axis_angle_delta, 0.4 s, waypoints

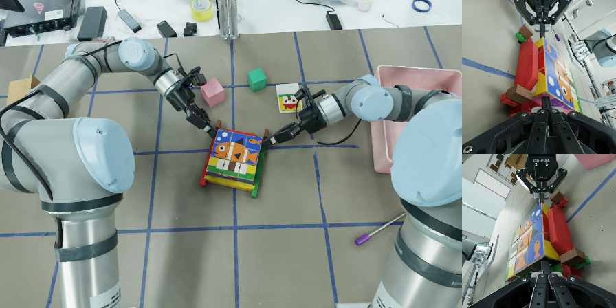R 548 -104 48, -28 87 -40, 60 -16 -78, 0. L 588 57 47, -68 -63 -38, -60 16 79, 1. Camera 177 -20 801, 41 3 -91, -2 -100 -4

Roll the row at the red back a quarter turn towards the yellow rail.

right position: 0.0 0.3 1.7; rotation: 0.91 -0.38 -0.13 0.1
left position: -0.1 -0.3 1.5; rotation: 0.13 0.89 0.44 0.1; gripper: 0.0
